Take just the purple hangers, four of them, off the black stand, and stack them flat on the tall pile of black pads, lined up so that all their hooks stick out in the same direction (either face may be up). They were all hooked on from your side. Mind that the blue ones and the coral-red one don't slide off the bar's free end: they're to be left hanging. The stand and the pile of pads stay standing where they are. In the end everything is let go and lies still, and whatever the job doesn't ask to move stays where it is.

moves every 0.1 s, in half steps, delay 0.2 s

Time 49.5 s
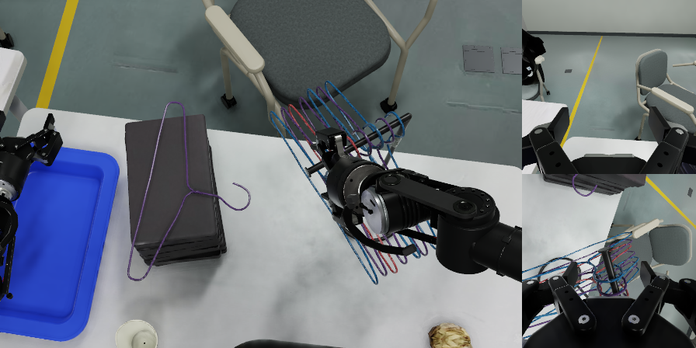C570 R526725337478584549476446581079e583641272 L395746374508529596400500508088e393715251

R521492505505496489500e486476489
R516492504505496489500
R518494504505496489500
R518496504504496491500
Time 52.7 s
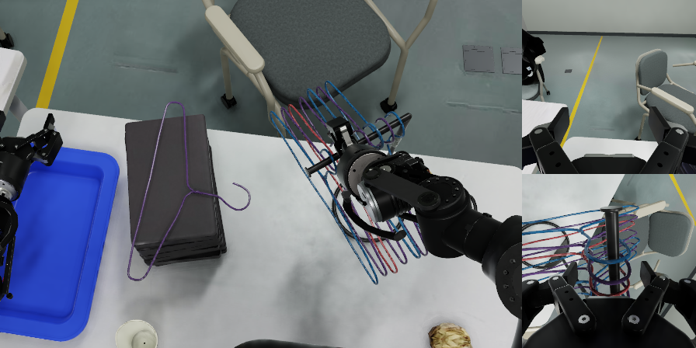C570 R535735348490583555461446574079e574645277 L395746374508529596400500508088e393715251

R500500502500500500460
R500500500500500500460
R500500500500500500470
R500500500500500500485
R500500500500500500485
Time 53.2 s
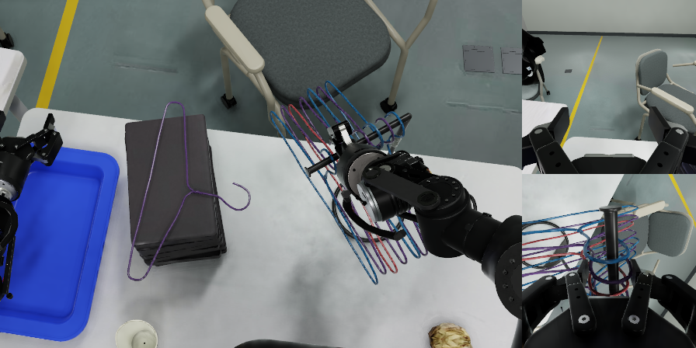C570 R534735348490583555461446574054e574645277 L395746374508529596400500508088e393715251

R500500500500500500485
R504476493
R508450485
R510430486
R509428488
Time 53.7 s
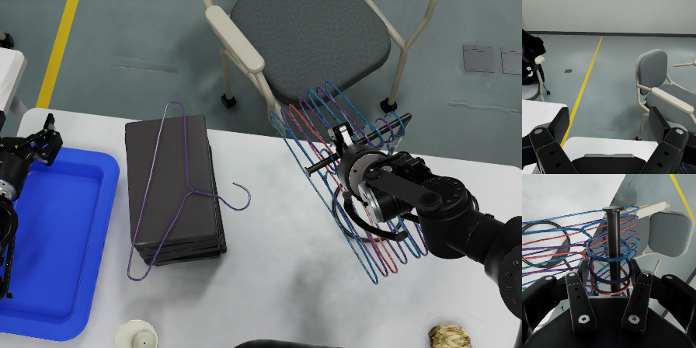C570 R535733347490583555460447575054e574643275 L395746374508529596400500508088e393715251

R505456495
R500482500
R496498499
R498496500
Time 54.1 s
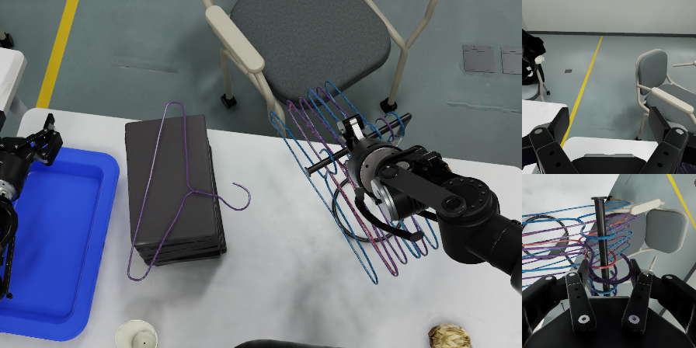C570 R537723345491583555461446574054e577636271 L395746374508529596400500508088e393715251

R498496501
R498496501
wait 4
R512494476
R524490452
R534486442
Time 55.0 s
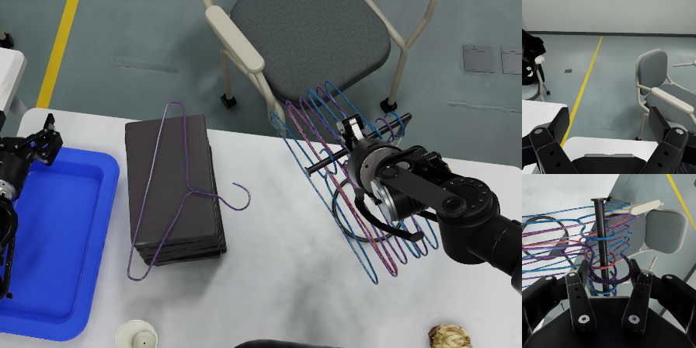C570 R537723344490583555461446574054e578635270 L395746374508529596400500508088e393715251

R537484441500500502490
R537480441
R537480441
R540480444498498501490
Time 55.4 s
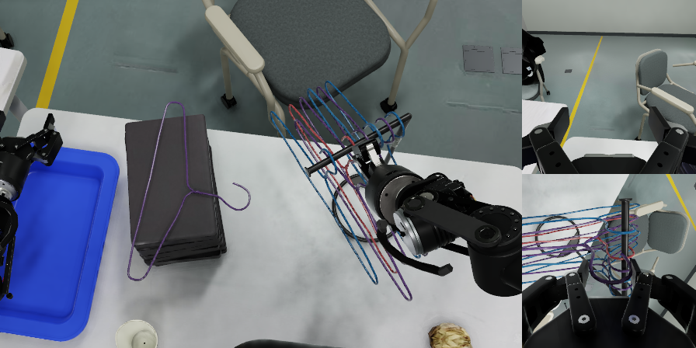C570 R543720331489583554461446574054e587630261 L395746374508529596400500508088e393715251

R544480445497496503490
R550480452494496507490
R555482458493494511490
R562482471493492513490
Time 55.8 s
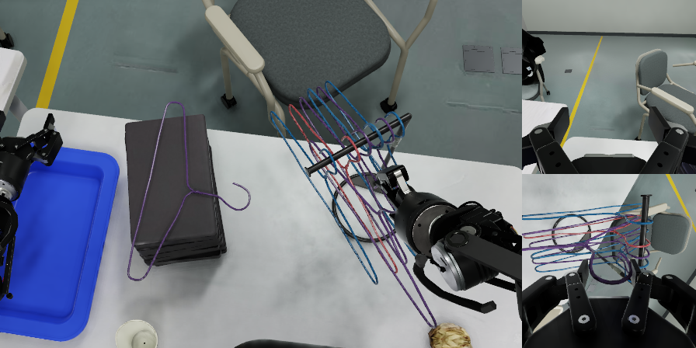C570 R550716321486584552459447574054e596628252 L395746374508529596400500508088e393715251

R567484479490492516490
R570484482490494518490
R571486480492494519490e540524444
R569488477492496519490e533522448
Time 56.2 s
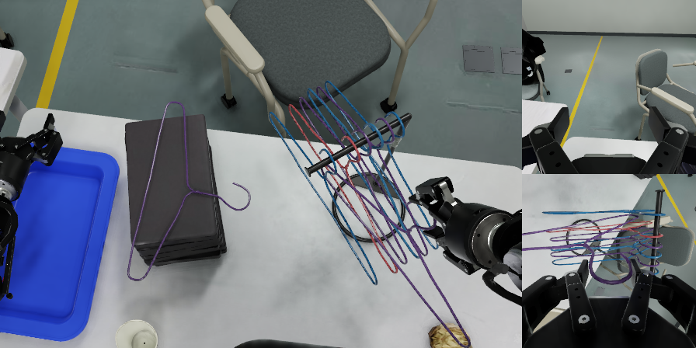C570 R562713314475586545458449575054e608631239 L395746374508529596400500508088e393715251

R568488475494496517490
R560492471493498521490
R555496468493498523490
R528508470492500525490
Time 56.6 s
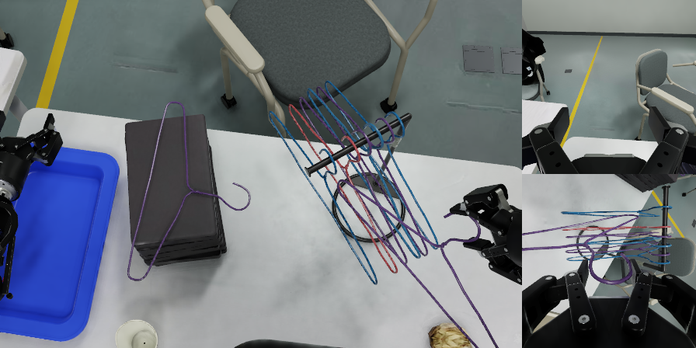C570 R575711309462584538461448576054e615637229 L395746374508529596400500508088e393715251

R503516472493500523490
R471528473491500522490e496494509
R454536477491502522490e489484522
R441538480492502519490
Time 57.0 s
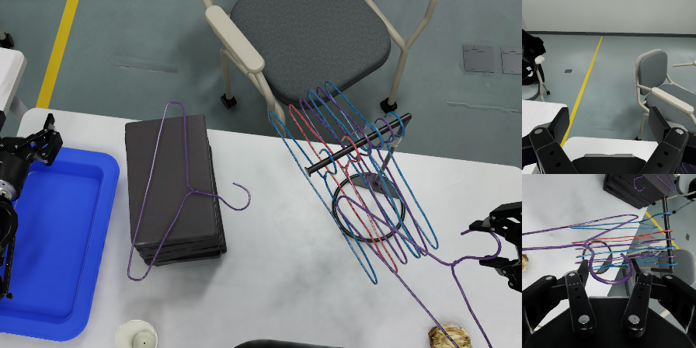C570 R578712303447578533469446579054e618641225 L395746374508529596400500508088e393715251

R438538483492502519490
R434536491492504519490
R435534497492506519490
R436532503494508517490
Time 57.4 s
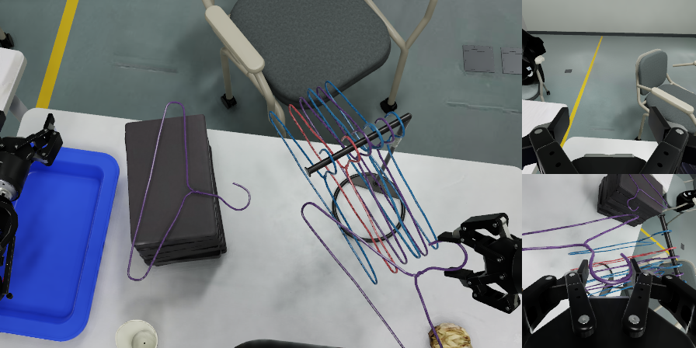C570 R565719301435570531481446582054e616639232 L395746374508529596400500508088e393715251

R434530509494510517490
R433526513494510517490
R435526515494510515490
R435526515494512515490
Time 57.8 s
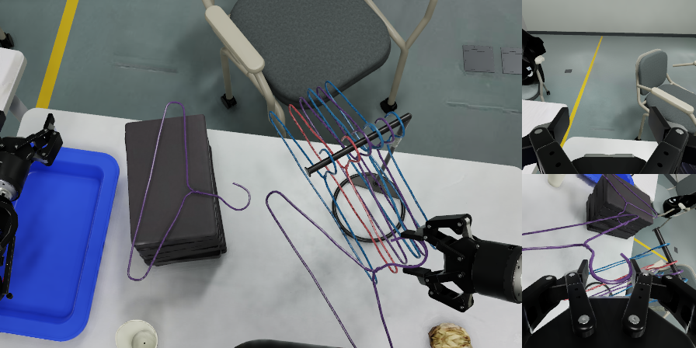C570 R552723304429561535494446584054e614641242 L395746374508529596400500508088e393715251

R433524515494512515490
R433526513494512517490
R433526513494512517490
R432528511492514517490
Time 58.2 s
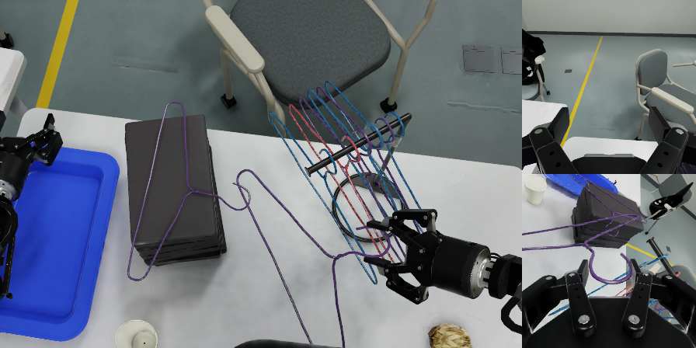C570 R540726308426554540507447585054e610644252 L395746374508529596400500508088e393715251

R430526510492514517490
R430528508492512519490e478554548
R432528509492512519490e477560546
R435530514490514518490
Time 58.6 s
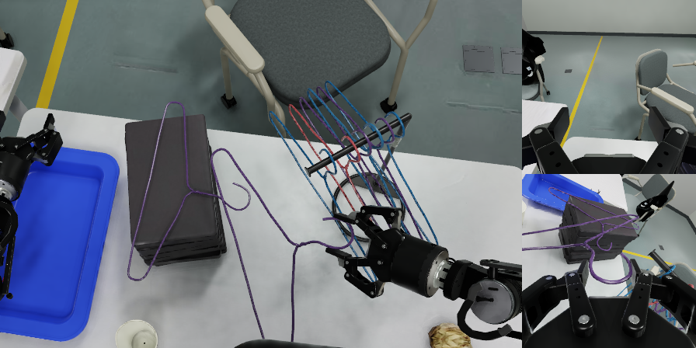C570 R525731313424545547524453585054e604653264 L395746374508529596400500508088e393715251

R433528513490514518490
R433530515492514519490
R432532517491514520490
R434532519489512520490e470582522
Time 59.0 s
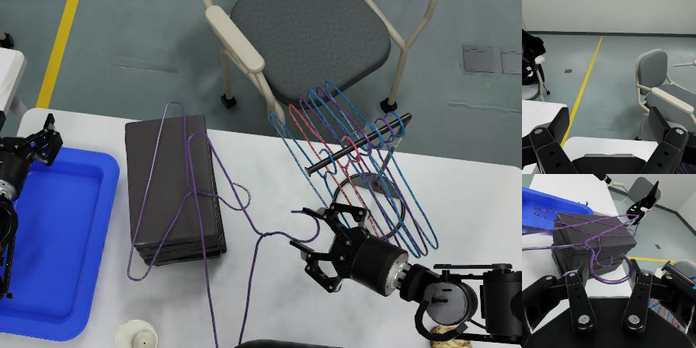C570 R514735317424538553538461584054e599663272 L395746374508529596400500508088e393715251

R436532520487512520490e474584514
R445536526487514520490
R444536530489512520490
R447536535490510518490
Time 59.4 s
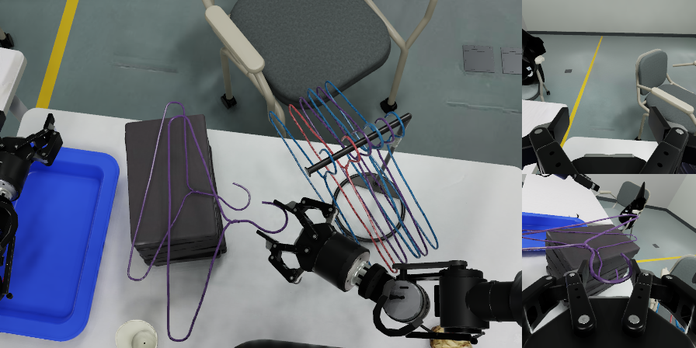C570 R502740322425531558551473581054e592677276 L395746374508529596400500508088e393715251

R450538538488510516490
R459538542489508514490e463564493
R466536539491506512490e467560490
R483530527494506507490
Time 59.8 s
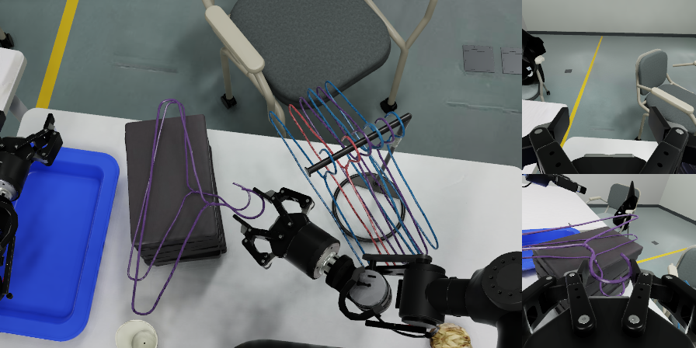C570 R492747332426526562561487578054e583690278 L395746374508529596400500508088e393715251

R483526519497502505490
R486526517497502505490
R488526516495502503490
R489518510
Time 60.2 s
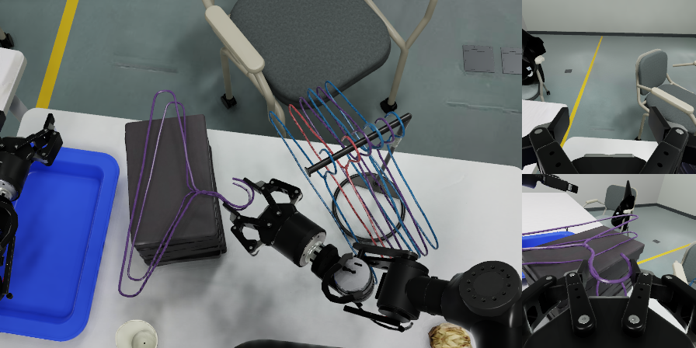C570 R489753337427525563564492577054e578698276 L395746374508529596400500508088e393715251

R492516506498502501490e493526488
R495518503e495528486
R498522500
R496518499
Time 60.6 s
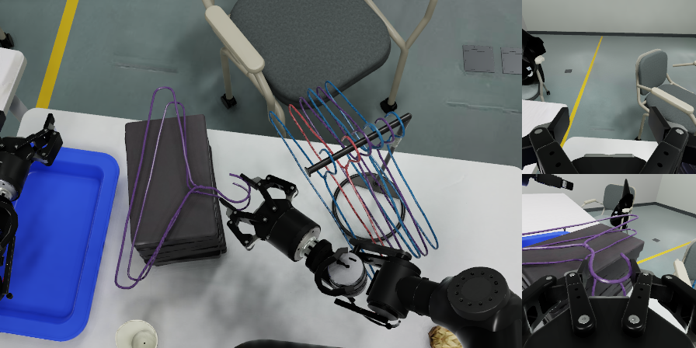C570 R488756339427525564565495576054e575702275 L395746374508529596400500508088e393715251

R494516499
R494516501500500502490
R496512499
R499506498
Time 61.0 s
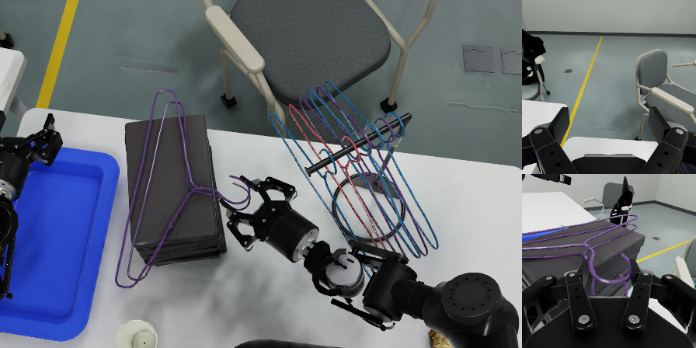C570 R487759340427525564565495576054e574705274 L395746374508529596400500508088e393715251

hold
hold
hold
R499502498500500502526
R499500498500500500526
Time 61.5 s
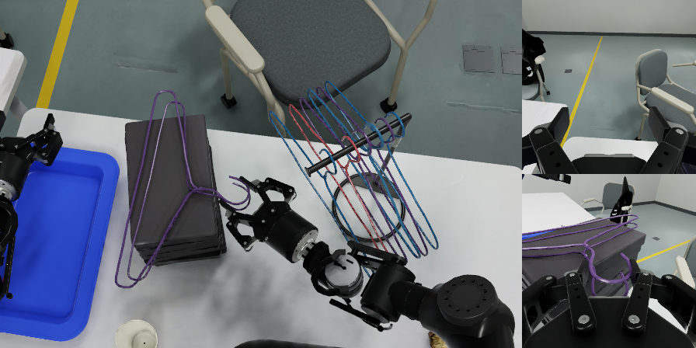C570 R487760340427525564565495576054e573706273 L395746374508529596400500508088e393715251

R498500500498500500520
hold
hold
hold
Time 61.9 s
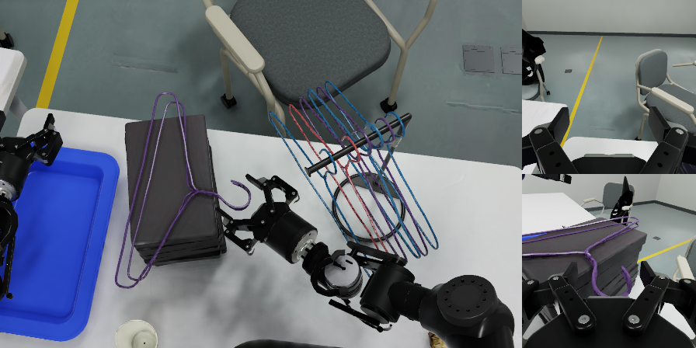C570 R487760340427525564565496576079e573705273 L395746374508529596400500508088e393715251

hold
R500474502500498498500
R498448501501496494500
R495440505501494488500
R490448506500492484500
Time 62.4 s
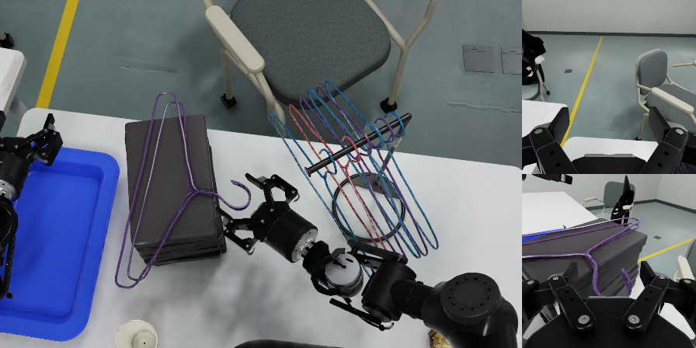C570 R486756340427526563564495577079e574702275 L395746374508529596400500508088e393715251

R486456507502488476500
R484464508503484472500e498450518
R490468506501482469500e498450516
R498472501501484467500
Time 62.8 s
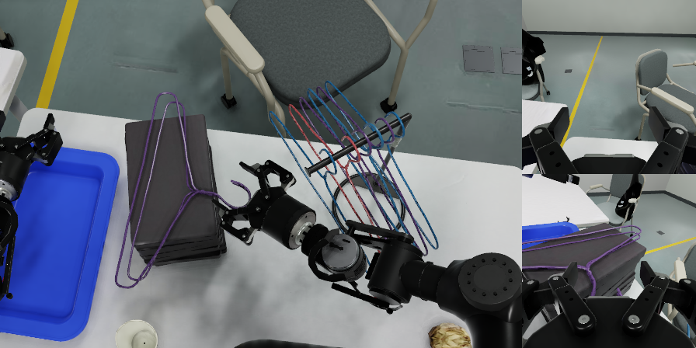C570 R484748341427539557555484582079e576690279 L395746374508529596400500508088e393715251

R511468496504484466500
R519466490504482466500
R536466488504484466500
R544464486504484466500
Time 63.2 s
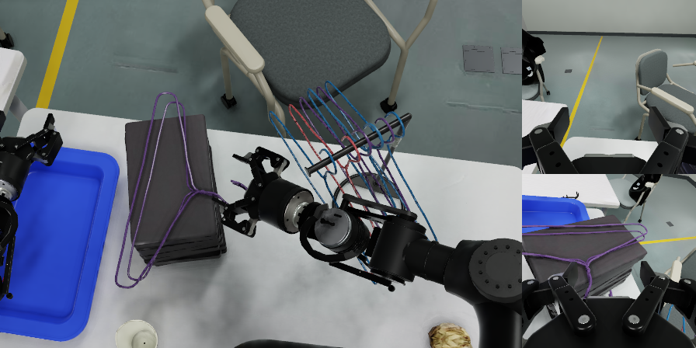C570 R486742340433556549540472587079e577678282 L395746374508529596400500508088e393715251

R555466486506484464500
R560466488508484465500
R564468488506486466500e526444484
R568468491507486469500e527450482
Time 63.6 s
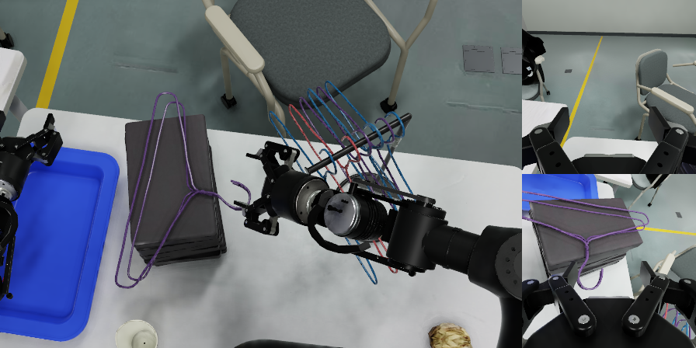C570 R496736337443570543521461590079e580664281 L395746374508529596400500508088e393715251

R569468496506488473500
R572472499507490471500
R571474504509490471500
R570476506511488472500
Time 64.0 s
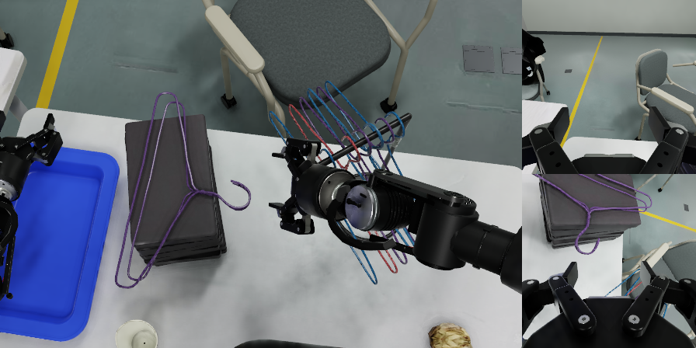C570 R507731335453578542506455589079e584654278 L395746374508529596400500508088e393715251

R571478511511490472500
R571478513510490474500
R570480518510490474500
R569482520510492474500
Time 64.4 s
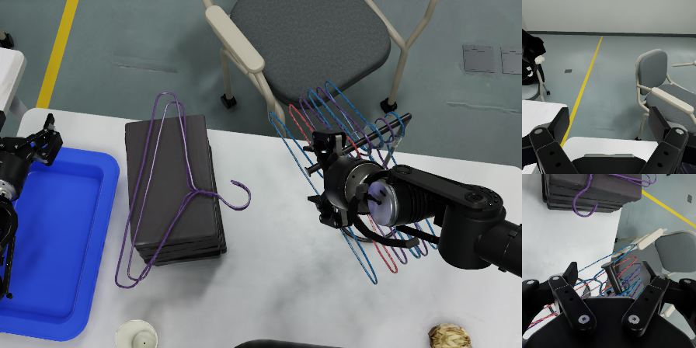C570 R522727337466583545489450586079e586646273 L395746374508529596400500508088e393715251

R540488514508496483500
R534490512508496485500
R542494514506494483500
R542492514506494483500
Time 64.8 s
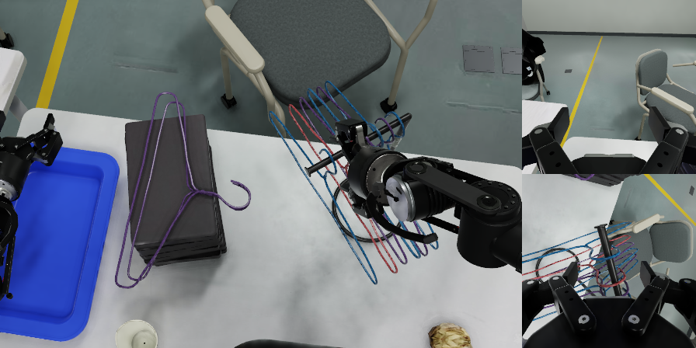C570 R533723340477584549477447581079e586641270 L395746374508529596400500508088e393715251

R525494508504496491500
R519496507504498493500
R523498507504498491500e489486495
R521498507504496491500e487484495
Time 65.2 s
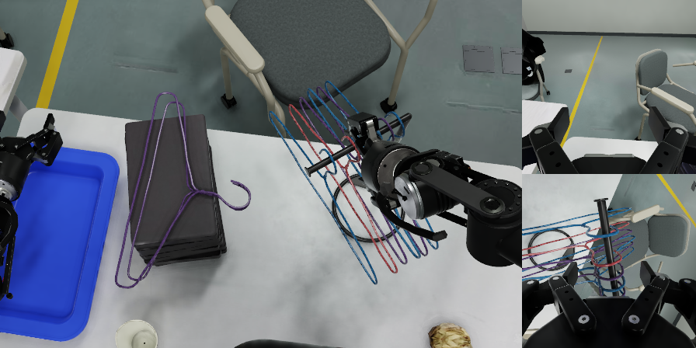C570 R539722343483584552469446578079e586639269 L395746374508529596400500508088e393715251

R515496506504496491500
R514498503502498492500
R514500503501498494500
R513500505501498494500
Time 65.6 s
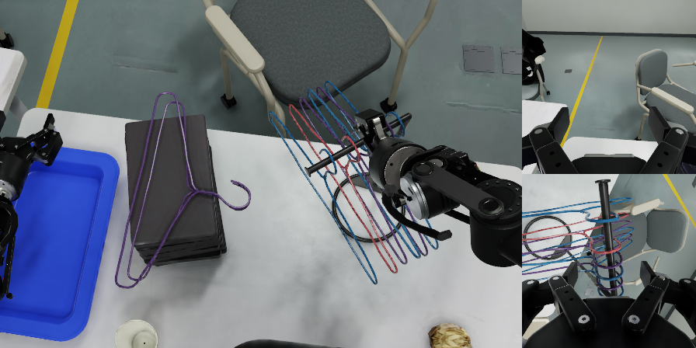C570 R543721344487583554464446576079e585636268 L395746374508529596400500508088e393715251

R515498506504498493500
R509500504
hold
hold
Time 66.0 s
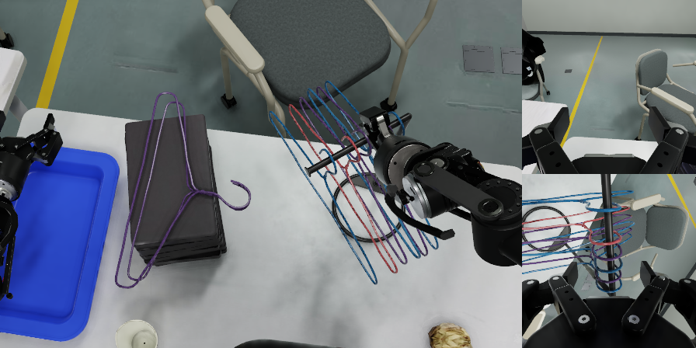C570 R545721345490583555461445574079e584636268 L395746374508529596400500508088e393715251

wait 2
R497524512
R495542521
R495548519
R497528512
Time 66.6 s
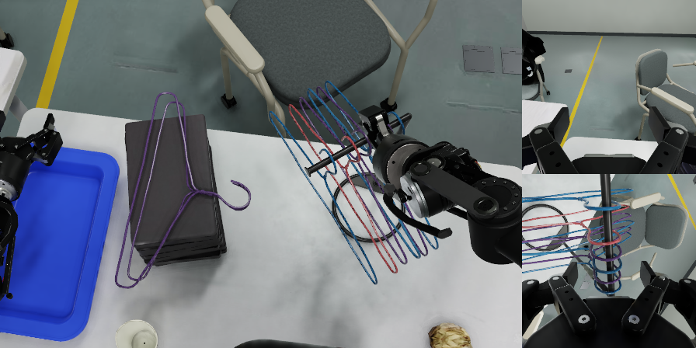C570 R545723347490582556461445574079e584637269 L395746374508529596400500508088e393715251

R498522510
R497522514
R495524511
R496518509
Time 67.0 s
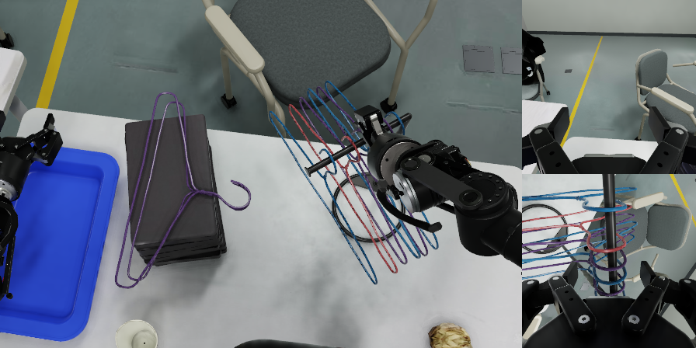C570 R545730350490583556461446574079e581642273 L395746374508529596400500508088e393715251

R498516508
R498514508
R498514508
R496514507
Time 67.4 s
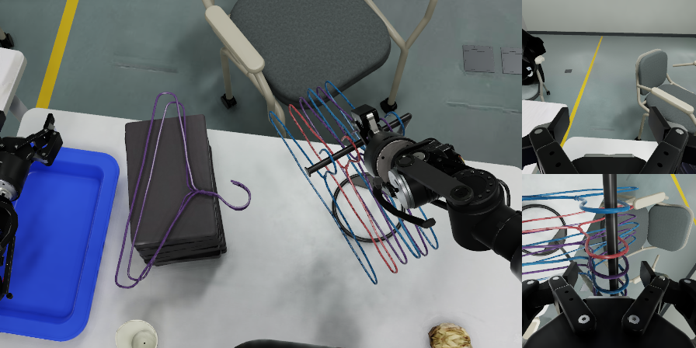C570 R544733352490583555461446574079e580645275 L395746374508529596400500508088e393715251

R499512506
R498506501
hold
hold
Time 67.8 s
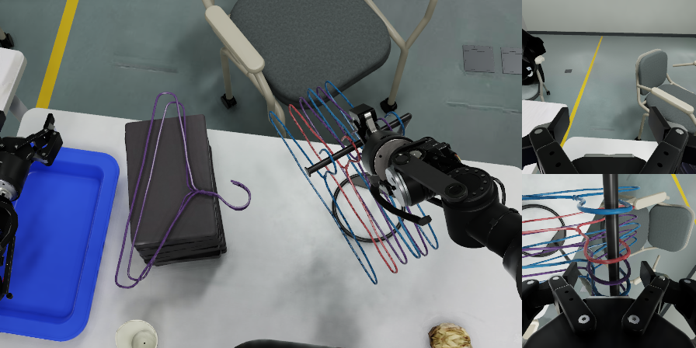C570 R544735353490583555461446574079e579647276 L395746374508529596400500508088e393715251

hold
R500502500500500500460
R500502500500500500460
R500502500500500500471
R500500500500500500484
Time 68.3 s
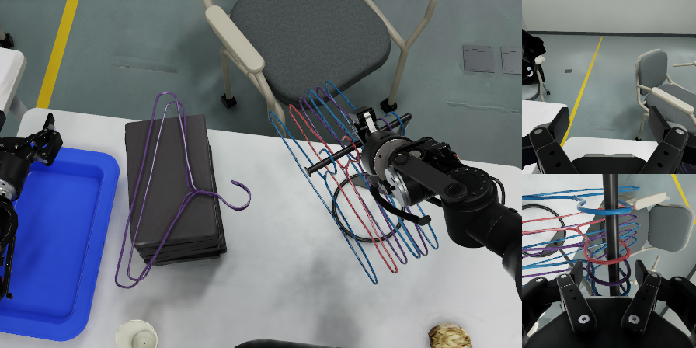C570 R544735354490583555461446574061e579647276 L395746374508529596400500508088e393715251

R500500500500500500484
R500500500500500500484
R504476493
R508450485
R511430486
R511428486
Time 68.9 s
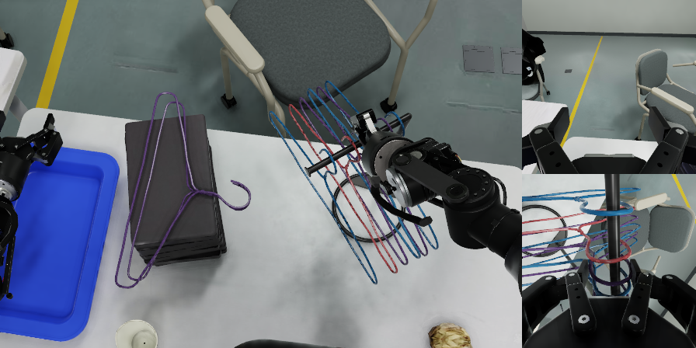C570 R544731352490583555460446574055e580644274 L395746374508529596400500508088e393715251

R504456493
R498482500
hold
hold
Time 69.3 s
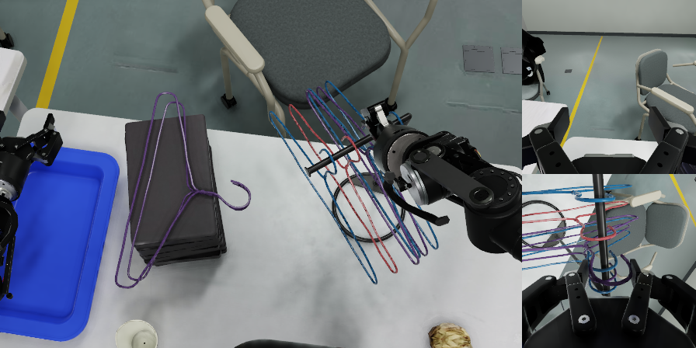C570 R546722350491583556461446574055e583638270 L395746374508529596400500508088e393715251

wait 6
R511492478
R525486455498500500490
R535476447
R536470445496502499490
R535466447
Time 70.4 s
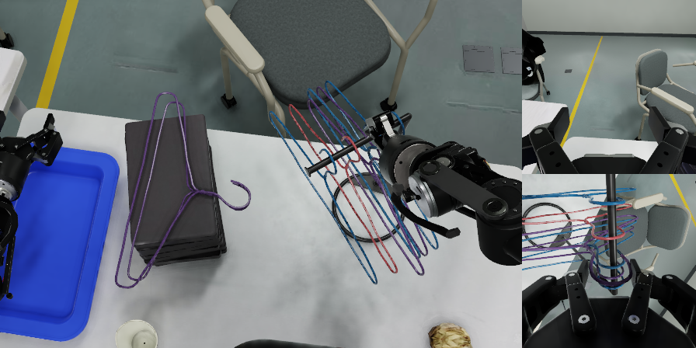C570 R548721344490583554460447575055e586635266 L395746374508529596400500508088e393715251

R535464447496500499490
R535464447e524466442
R533464448496500499490e519466439
R535464449496498499490
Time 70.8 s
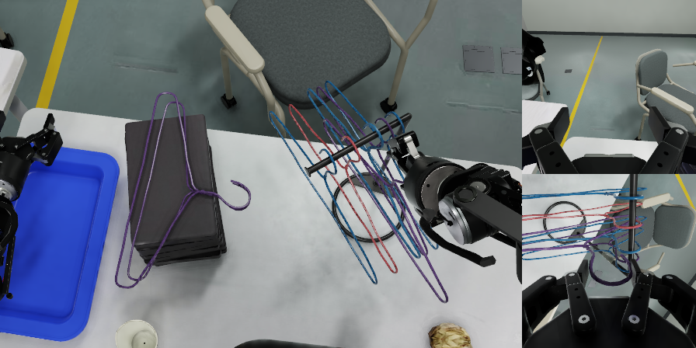C570 R556714331490585551460450577055e594629255 L395746374508529596400500508088e393715251

R537464449498496500490
R541468450500494500490
R542472450500492500490e533496428
R547480456502490499490e537504429
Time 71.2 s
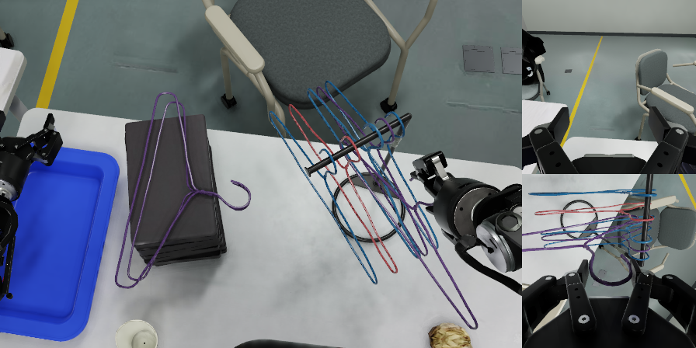C570 R562707320490587549456452576055e600626242 L395746374508529596400500508088e393715251

R550482460505486497490
R549490466503484503490
R547494474503484507490
R549500485501482513490
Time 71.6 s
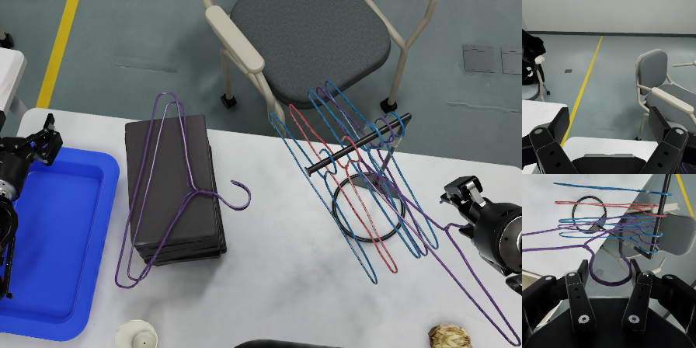C570 R572704311486586548448452570055e609629230 L395746374508529596400500508088e393715251

R551504493501482515490
R548510499498484518490
R541512499495482519490
R524520493493486523490
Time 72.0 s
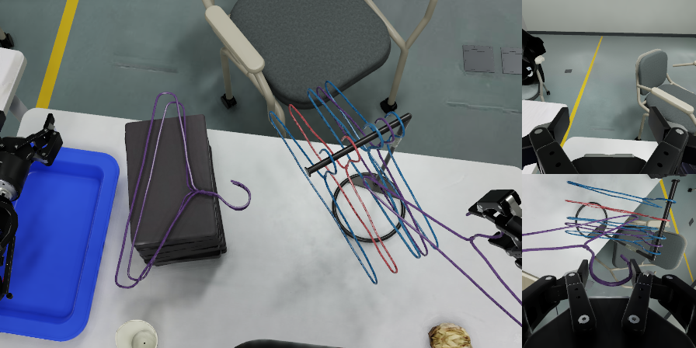C570 R580705309473585545443448563055e616637223 L395746374508529596400500508088e393715251

R506524485488490526490
R479526475485494527490
R464528471483496527490
R448530469481498528490e487484530
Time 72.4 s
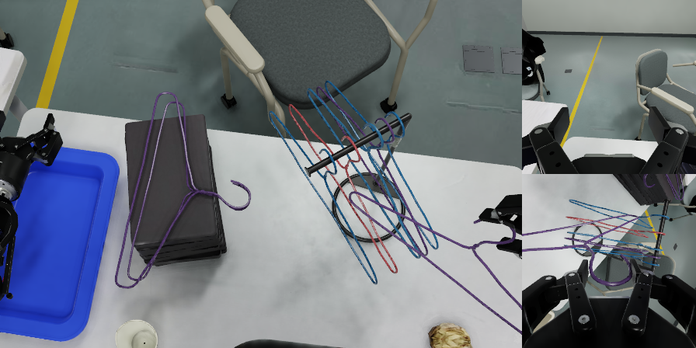C570 R581708306452580536447441561055e618640225 L395746374508529596400500508088e393715251

R443534472480500526490e483482537
R441538478482502523490
R442540484482506523490
R442544493482510523490
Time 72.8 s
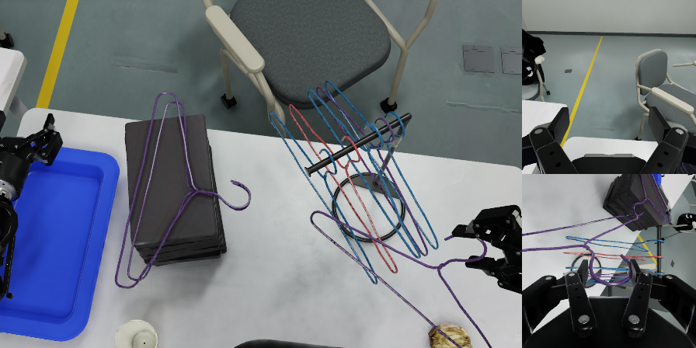C570 R571713301438573527458439567055e616639230 L395746374508529596400500508088e393715251

R443546499485510521490
R444550503485512519490
R445550508486514517490
R444548510486514517490
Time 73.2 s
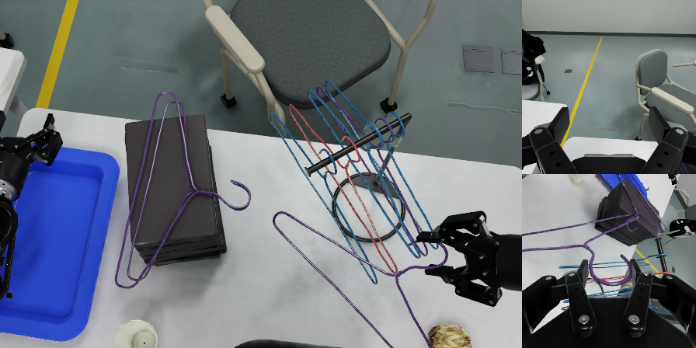C570 R558721302427563526475440576055e615641240 L395746374508529596400500508088e393715251

R442546509488514518490e492534550
R438542510488516516490e493538548
R438538510488516518490
R436534510490516518490
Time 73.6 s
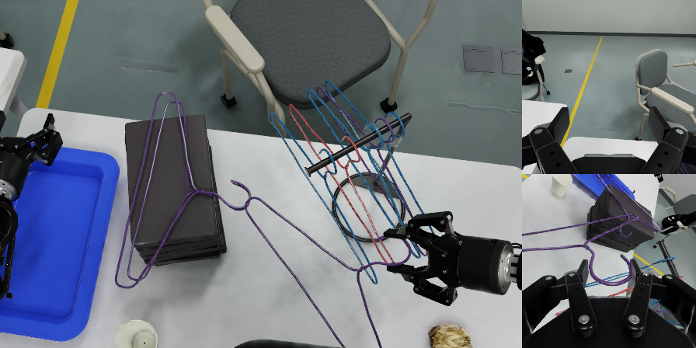C570 R548728305423557529489443582054e613645250 L395746374508529596400500508088e393715251

R434534509490516516490
R430528508490516516490
R430526510490516516490
R429524512490518516490
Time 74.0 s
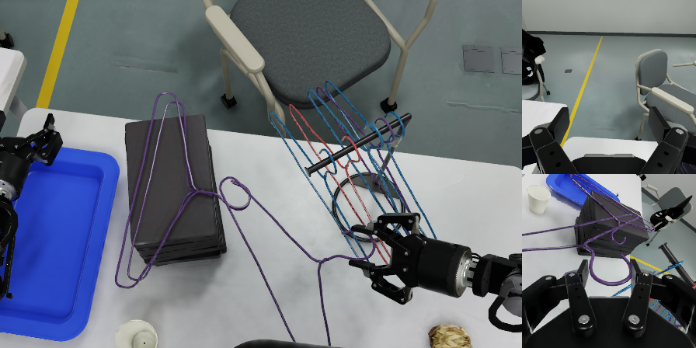C570 R535733308420549536507448585054e609653259 L395746374508529596400500508088e393715251

R429522512488518518490
R429520512488516518490
R431518515490516518490e474558533
R430516516489516520490e473562527
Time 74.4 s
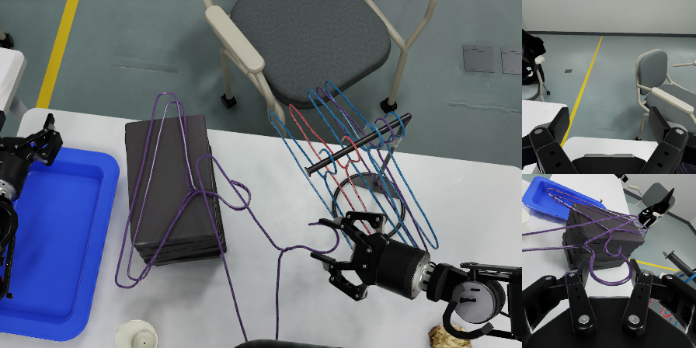C570 R520737313420540545528457586054e603662269 L395746374508529596400500508088e393715251

R430516516487516522490
R431518521485516519490
R433518523487516520490
R437520530488516518490e464568514
